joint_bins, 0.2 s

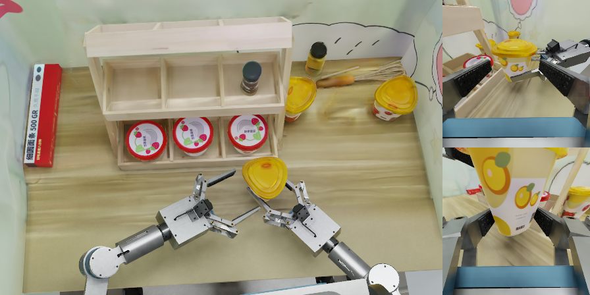R joints 69 -79 -108 -100 -90 -14 90, 367 -100 86, 81 54 -24, 56 -83 1, 65. L joints 94 89 102 96 -64 -57 -106, 335 -58 149, 38 -86 -35, -92 -40 0, 92. Camera 59 40 1277, 32 -5 -95, -14 -99 0

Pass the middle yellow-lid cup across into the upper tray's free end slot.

128 128 128 128 128 128 128 162 125 131 130 122 129 131 130 254
